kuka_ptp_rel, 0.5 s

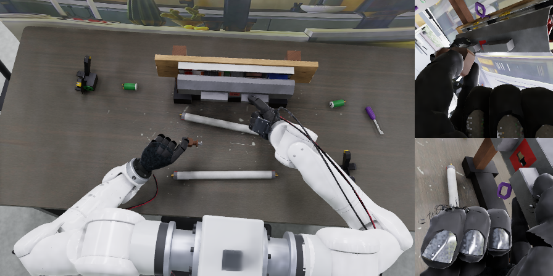R joints -74 -51 51 -123 102 22 -69, 461 -59 235, 84 53 15, -16 -3 99, 15, tips 11 -142 200, 8 -162 191, 2 -128 109, 15 -127 98, 24 -125 89. L joints 99 -42 -52 -89 80 8 76, 329 129 174, 42 -82 -40, 43 -21 88, 9, tips -5 151 185, -1 160 180, -18 123 105, -6 123 92, 0 126 80. Camera -41 48 1253, 34 1 -94, 7 -100 1

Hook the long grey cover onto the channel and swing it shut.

R: PTP_REL {A1 1.54, A2 -0.79, A3 0.08, A4 1.91, A5 1.66, A6 1.31, A7 -0.26}
R: GRIP(0.0)
L: GRIP(0.0)
